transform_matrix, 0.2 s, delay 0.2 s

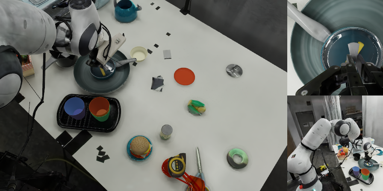R 686 -34 61, 4 -4 -100, -98 21 -5, 12. Camera 192 -431 929, 43 17 -88, 39 -92 1
matrix: -0.211 -0.976 0.042 0.686 -0.977 0.210 -0.042 -0.034 0.032 -0.050 -0.998 0.061; gripper: 0.012

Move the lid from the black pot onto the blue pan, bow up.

matrix: -0.219 -0.975 0.041 0.689 -0.975 0.217 -0.045 -0.033 0.035 -0.050 -0.998 0.062; gripper: 0.000
